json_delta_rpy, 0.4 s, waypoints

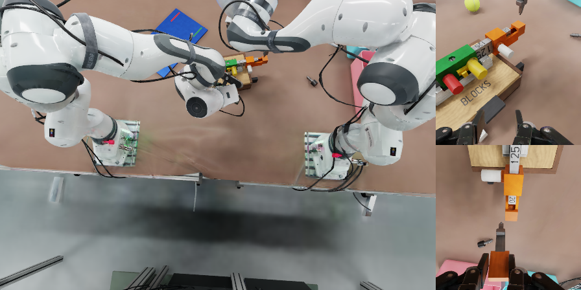R 372 -164 244, 12 -54 -83, 97 26 -3, 26. L 206 -30 141, 58 -34 -74, -50 -87 0, 40. Camera -246 9 1035, 22 1 -98, 6 -100 0

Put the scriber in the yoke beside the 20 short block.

{"right": {"position": {"x": 12.2, "y": 13.7, "z": -18.4}, "rotation": {"roll": -0.4, "pitch": -2.2, "yaw": 0.0}, "grip": 0.00}, "left": {"position": {"x": -0.2, "y": 0.0, "z": 0.0}, "rotation": {"roll": -0.1, "pitch": 0.0, "yaw": 0.1}}}
